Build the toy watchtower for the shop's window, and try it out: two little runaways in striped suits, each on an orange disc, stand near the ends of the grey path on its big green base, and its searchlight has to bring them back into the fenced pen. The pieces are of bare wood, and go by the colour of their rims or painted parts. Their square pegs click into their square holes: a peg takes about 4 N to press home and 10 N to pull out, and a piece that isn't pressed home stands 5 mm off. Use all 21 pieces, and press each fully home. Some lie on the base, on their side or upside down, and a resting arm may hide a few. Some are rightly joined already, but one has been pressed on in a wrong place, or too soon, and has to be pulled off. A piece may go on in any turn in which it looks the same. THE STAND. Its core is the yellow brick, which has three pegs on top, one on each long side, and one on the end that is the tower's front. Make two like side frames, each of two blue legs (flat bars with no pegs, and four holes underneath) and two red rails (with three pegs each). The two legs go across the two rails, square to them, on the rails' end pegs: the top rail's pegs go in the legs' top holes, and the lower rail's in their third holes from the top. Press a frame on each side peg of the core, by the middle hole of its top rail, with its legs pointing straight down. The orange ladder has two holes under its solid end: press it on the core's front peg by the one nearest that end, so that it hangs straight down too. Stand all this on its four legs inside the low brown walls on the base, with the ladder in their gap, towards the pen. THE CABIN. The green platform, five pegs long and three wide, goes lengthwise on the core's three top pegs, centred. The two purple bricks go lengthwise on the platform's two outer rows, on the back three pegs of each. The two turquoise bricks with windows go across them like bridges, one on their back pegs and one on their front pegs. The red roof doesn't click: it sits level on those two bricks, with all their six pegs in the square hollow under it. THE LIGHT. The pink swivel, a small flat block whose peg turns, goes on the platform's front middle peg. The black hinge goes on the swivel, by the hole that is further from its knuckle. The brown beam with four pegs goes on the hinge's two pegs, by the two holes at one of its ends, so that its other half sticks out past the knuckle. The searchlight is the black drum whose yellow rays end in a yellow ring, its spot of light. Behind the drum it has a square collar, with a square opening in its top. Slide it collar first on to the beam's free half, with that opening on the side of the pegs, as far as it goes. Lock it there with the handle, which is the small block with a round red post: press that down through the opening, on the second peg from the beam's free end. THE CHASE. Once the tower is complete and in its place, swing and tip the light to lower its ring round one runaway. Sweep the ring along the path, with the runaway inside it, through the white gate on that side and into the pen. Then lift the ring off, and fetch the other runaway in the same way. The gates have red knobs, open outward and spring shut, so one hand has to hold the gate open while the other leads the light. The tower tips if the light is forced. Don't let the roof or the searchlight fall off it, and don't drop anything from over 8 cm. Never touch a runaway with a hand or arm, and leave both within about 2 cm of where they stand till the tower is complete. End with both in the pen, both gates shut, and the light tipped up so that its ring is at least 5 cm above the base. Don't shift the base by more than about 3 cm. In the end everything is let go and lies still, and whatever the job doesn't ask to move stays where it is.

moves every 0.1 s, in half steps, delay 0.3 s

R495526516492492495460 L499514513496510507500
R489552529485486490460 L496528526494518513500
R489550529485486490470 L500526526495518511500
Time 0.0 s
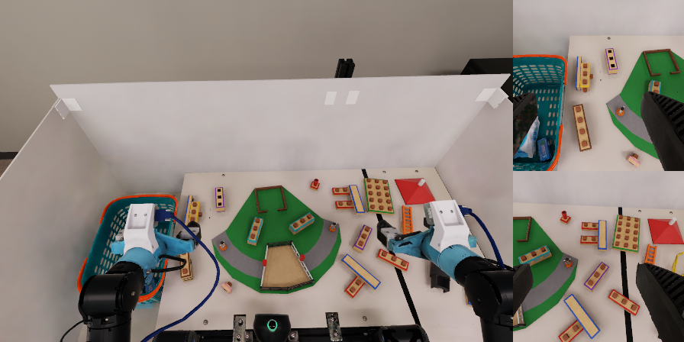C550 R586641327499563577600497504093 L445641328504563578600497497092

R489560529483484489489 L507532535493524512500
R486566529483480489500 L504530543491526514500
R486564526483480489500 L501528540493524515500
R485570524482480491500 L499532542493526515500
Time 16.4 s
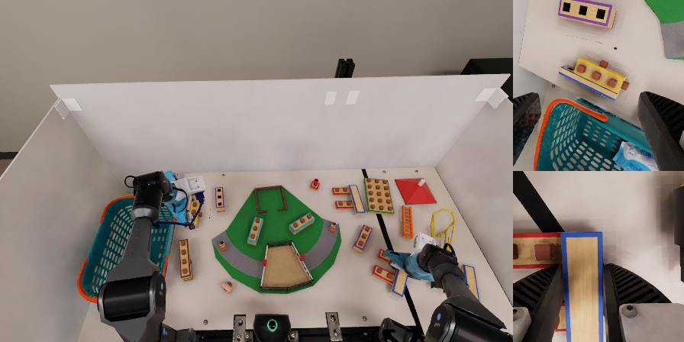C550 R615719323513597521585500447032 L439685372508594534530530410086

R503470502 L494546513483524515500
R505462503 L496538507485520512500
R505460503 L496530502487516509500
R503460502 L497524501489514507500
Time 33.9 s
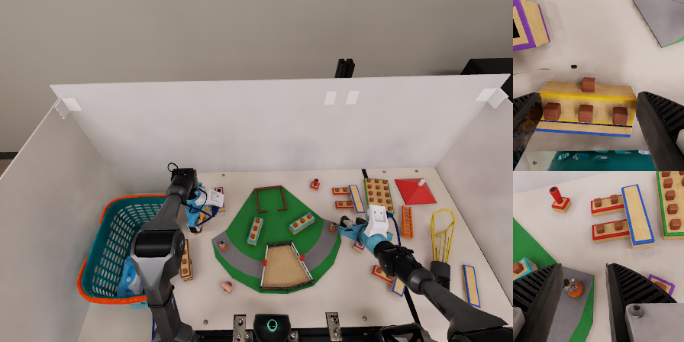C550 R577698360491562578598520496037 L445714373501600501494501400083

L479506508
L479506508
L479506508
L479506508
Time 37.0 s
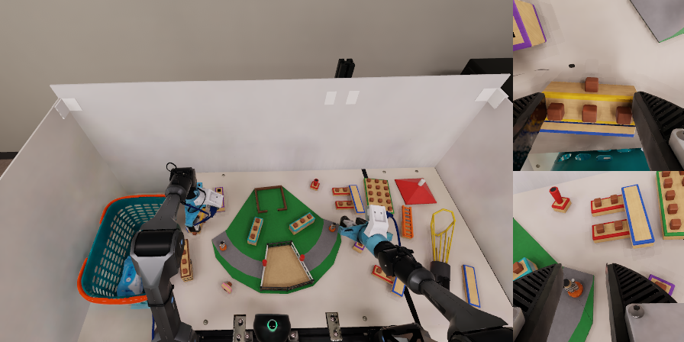C550 R577698360491562578598520496037 L444714373501600500490500400076

hold
hold
hold
L498494499
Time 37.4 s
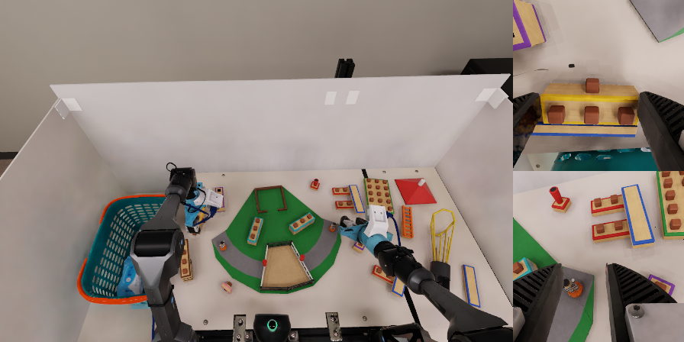C550 R577698360491562578598520496037 L444714373501600500490500400086

L498490499
L494490499497502501500
L487492499496504502500
L481492500496508502500
L478492501493510503500
L476494501498510503500
L477494500499506502500
L477494502
L481494504
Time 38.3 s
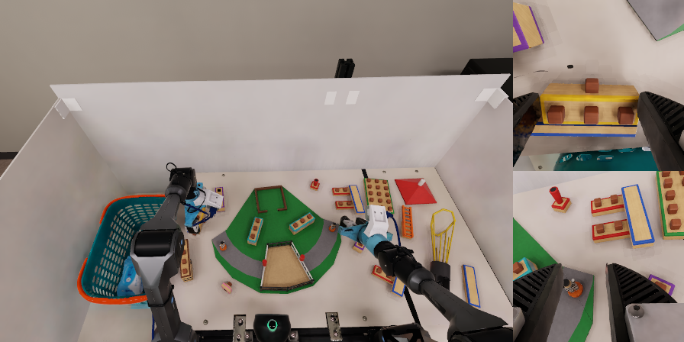C550 R577698360491562578598520496037 L444714373501600500487500401086

L484492507
L486488508
L487488509
L489490507
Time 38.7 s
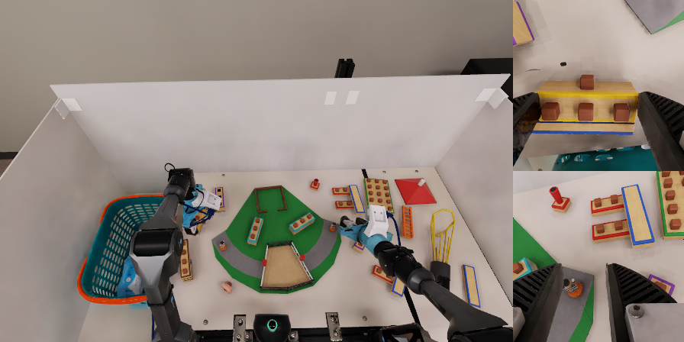C550 R577698360491562578598520496037 L443715372502600498485498401086

L489490507
L494490506
L500490504
L505492503
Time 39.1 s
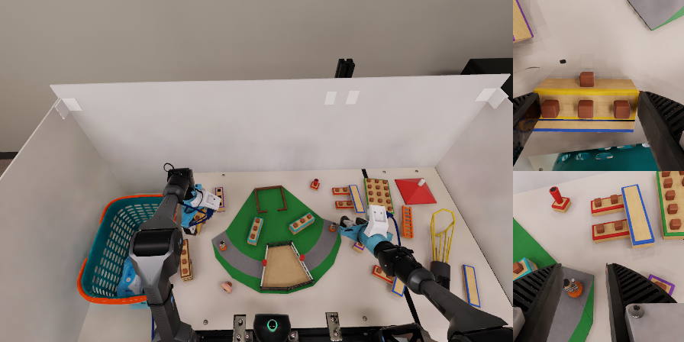C550 R577698360491562578598520496037 L442715372501600498484498401086

L506492501
L506492501
L506494501
L504494500
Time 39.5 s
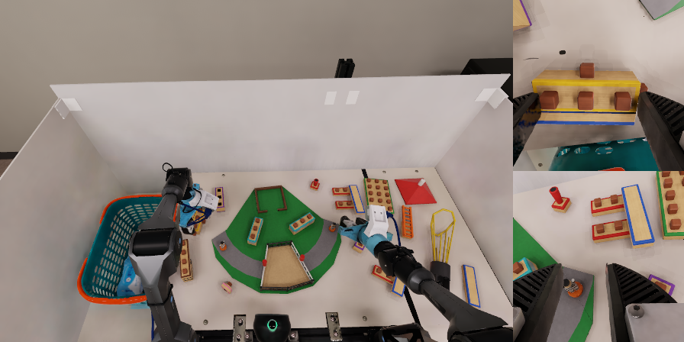C550 R577698360491562578598520496037 L440715372500600498485498401086

L504496500
L504496498
L504498498
L504498498
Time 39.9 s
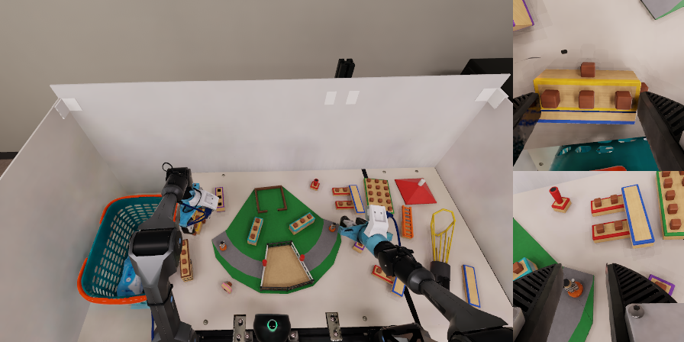C550 R577698360491562578598520496037 L440714373500600499485499401086

L502498497
L502498497
L502498497
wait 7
L504502498499500502460
L506502499499502502460
L506502499499502502460
L504504498499502502460
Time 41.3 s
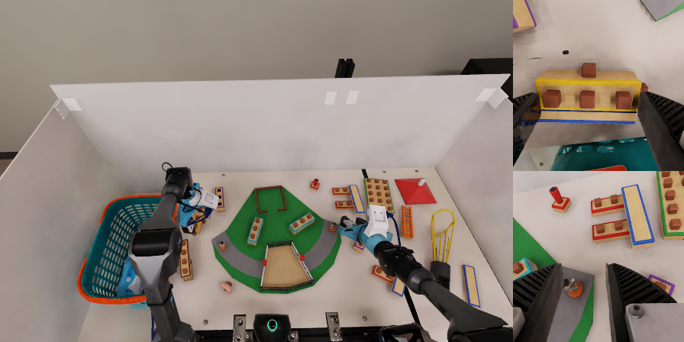C550 R577698360491562578598520496037 L441714373500600499485499401081

L503504499499502502460
L501504498
hold
hold
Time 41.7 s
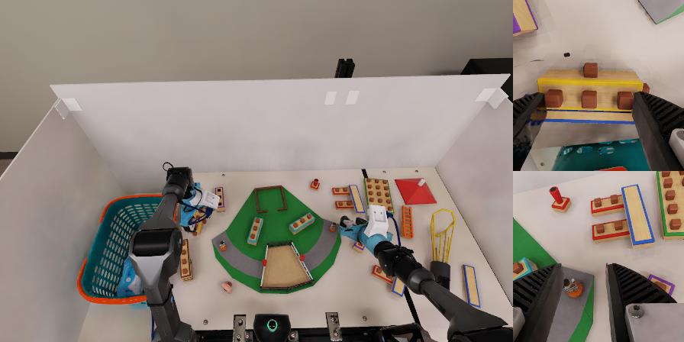C550 R577698360491562578598520496037 L441714373500600499485499401076

hold
hold
hold
hold
R473488490507492504512 L503482502507494497490
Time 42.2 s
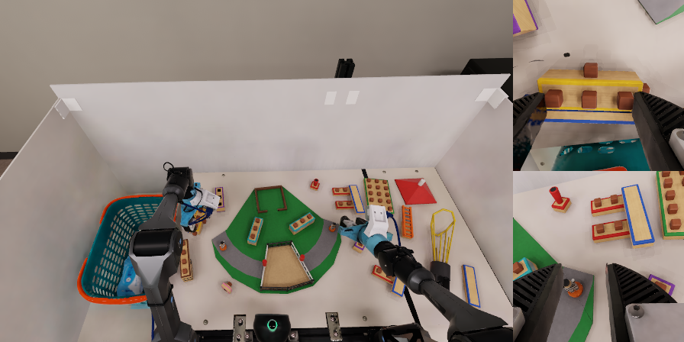C550 R577698360491562578598520496037 L441714373500600499485499401076

R446476480514486509512 L507462507515486495490
R452476482514486509508 L505462510515486495490
R445468482517484511500 L509462522518478495490
R437462480520482513500 L515468528516470493490
R432462476520482513500 L517472530514468492490
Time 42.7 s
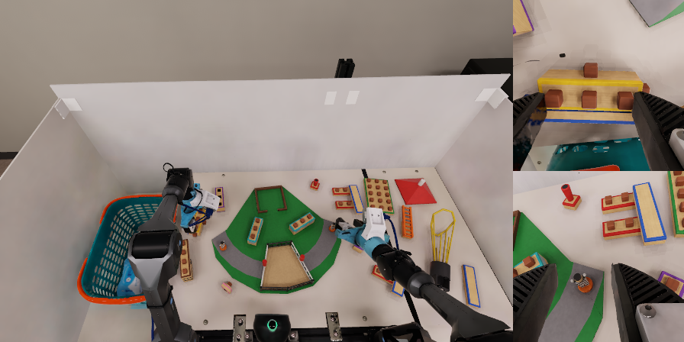C550 R572698358486559579597522501048 L442712371500600500488500401076

R429460474521480516500 L521468530515466491490
R429458474520480517500 L524464529518464490490
R434460477518480516500 L524464529518466490490
R431458475519478519500 L527462529519464488490
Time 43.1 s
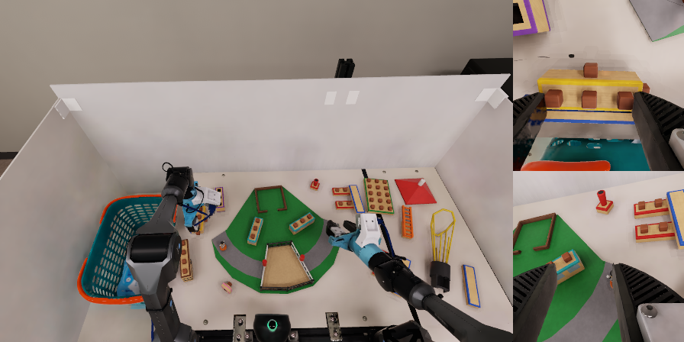C550 R560693354473550582595528514049 L444710372501600502503502400076

R427458473519478519500 L530464528522464488490
R433460475517480518500 L528466527522466488490
R432460474517478518500 L531464529525466487490
R430458473516478520500 L534462536527464486490
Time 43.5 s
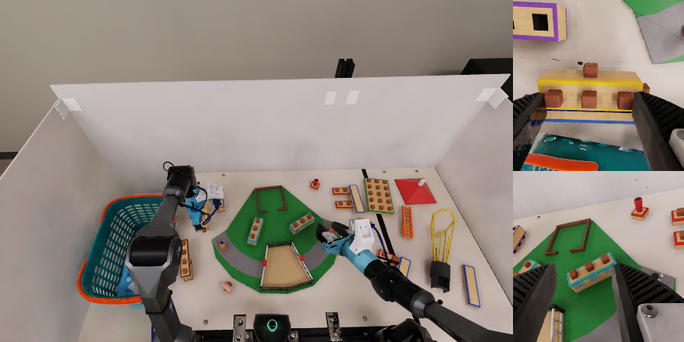C550 R550689350461541582590535525049 L447706372504600505519505402076

R435464476513480520500 L533462542529466488490
R432466474512478519500 L537460547533464485490
R430466473511478521500 L541458552536462485490
R433468475510480518500 L538458557537466486490
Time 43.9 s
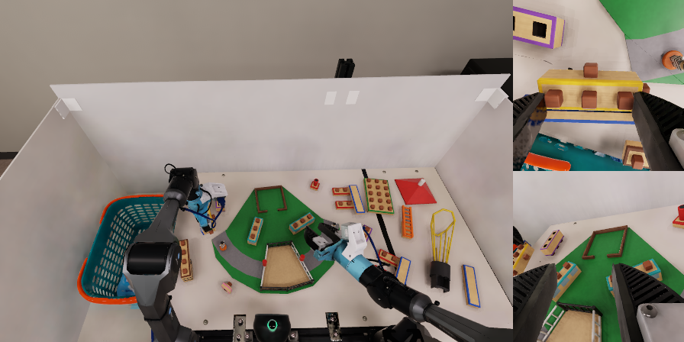C550 R539683346447529580582541539049 L452703368506600506536503407076

R429466474510480518500 L537458561538464484490
R426464475509480520500 L536458567541464481490
R428460479508482521500 L534458571542464482490
R433460494508480524500 L538454571543460480490
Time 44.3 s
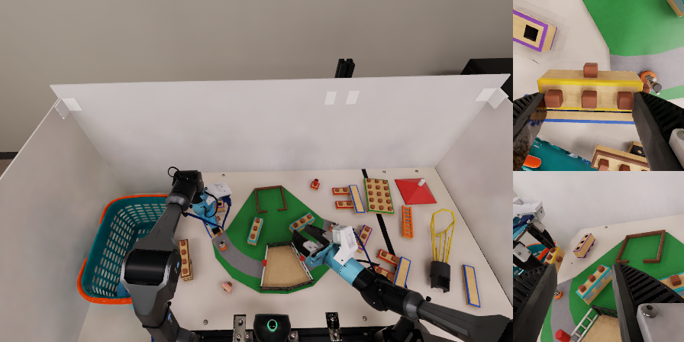C550 R526679341434519573572546552049 L458700363509599507553501415076

R437464506509478527500 L542450569543454477490
R455472507508482521500 L546448566543450473490
R475476503506488513500 L547446565542448470490
R489480503506494506500 L547444565542448467490
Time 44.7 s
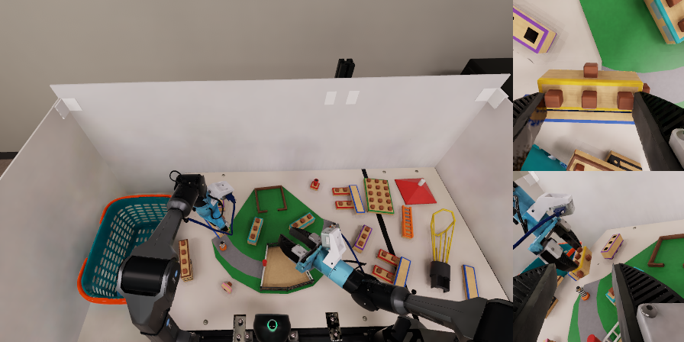C550 R517676338427511567562551560049 L462699362512599512565501424076

R495484504 L548442563542448467490
R497486505 L546440562540450466490
R497486505 L544438561538450465490
R498488503 L543438560538450462490
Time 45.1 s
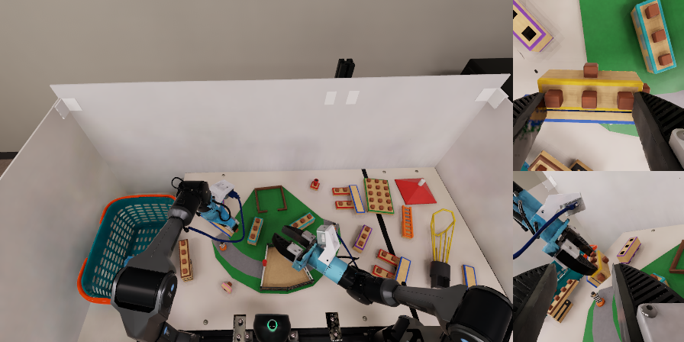C550 R513674339422506562555554564049 L468696360517597519582497443076

R497494501 L543436560538450462490
L544434558536450461490
L542432557537450460490
L540432556535450459490
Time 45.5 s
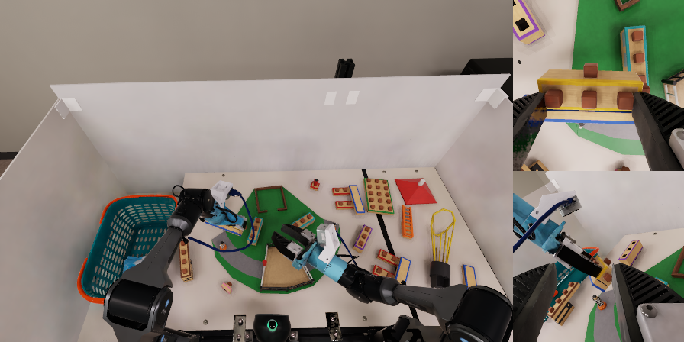C550 R512673339422504562554553565049 L474693357522594526592488464076

L539430555534450457490
L539428555532450456490
L538428552532450456490
L536426551531452454490
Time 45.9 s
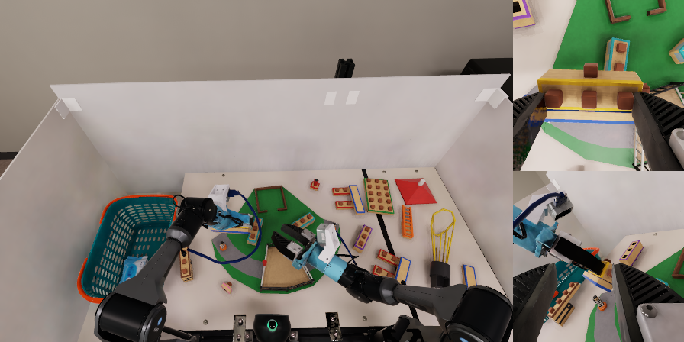C550 R512673339422504562554553565049 L479691354528590532596475486076

L535426550530452453490
L535424550530452453490
L533422549530452453490
L531422548529452450490
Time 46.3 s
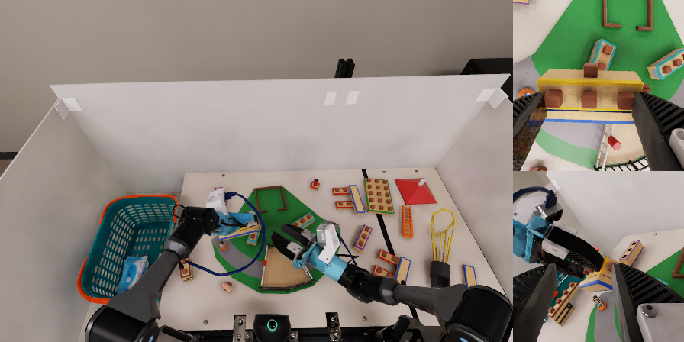C550 R512673339422504562554553565049 L484688351533586538592461509076

L530422547527454449490
L530420547526456448490
L528418546526456448490
L526416545524456447490
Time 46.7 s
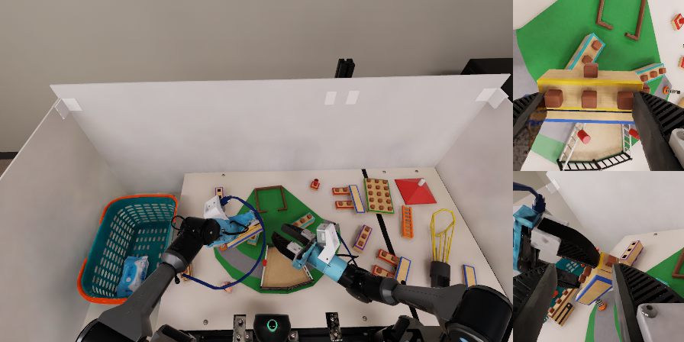C550 R512673339422504562554553565049 L487686347538582543580447529076

L525416544524456447490
L523416543522456446490
L521416542521456447490
L515420547525466457490
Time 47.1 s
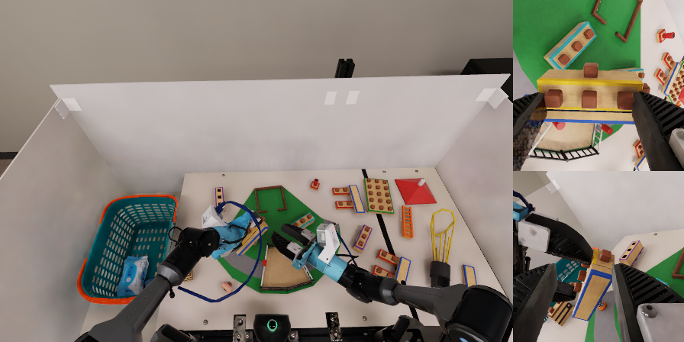C550 R512673339422504562554553565049 L491684343544576547562436545076

L514420549526468459490
L511420550526472462490
L512418548526470459490
L509422553528476466490
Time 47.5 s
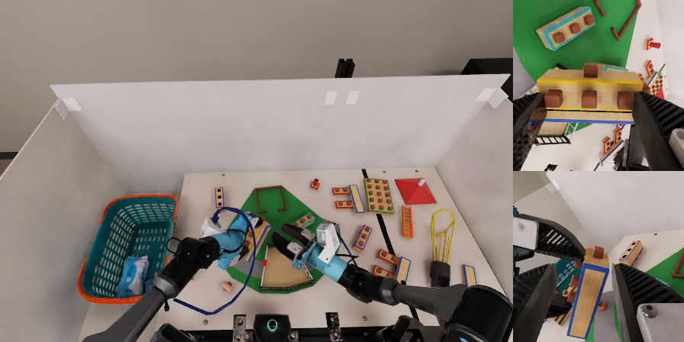C550 R512673339422504562554553565049 L493682340548572550542431558076

L509422553528476466490
L510420551528474463490
L511418547526470459490
L509420550526472462490
